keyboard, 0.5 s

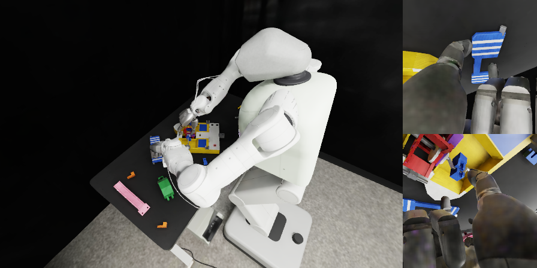R -88 828 767, -2 100 -1, 100 2 -3, 47, tips -51 -68 199, -48 -126 200, -24 -79 96, -4 -83 91, 16 -88 80. L -238 864 614, -26 97 1, -84 -23 49, 40, tips -47 70 199, -46 121 199, -25 76 100, -5 79 94, 14 83 85. Camera 935, 0 74 67, 100 0 0

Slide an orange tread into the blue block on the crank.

R> z4 L> a20 f6 s11 k8 e3 j4 x1
